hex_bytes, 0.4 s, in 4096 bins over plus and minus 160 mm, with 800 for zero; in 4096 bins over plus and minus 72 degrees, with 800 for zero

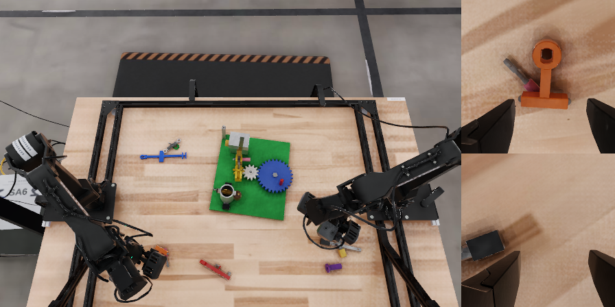R 246 977 215, -29 94 -16, -83 -17 53, 44. L -238 977 136, 29 95 7, -87 23 44, 45. Camera 1042, 0 91 42, 100 1 0

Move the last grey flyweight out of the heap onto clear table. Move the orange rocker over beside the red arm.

8AA4577A499E7D741E7088008028008008027F76F5
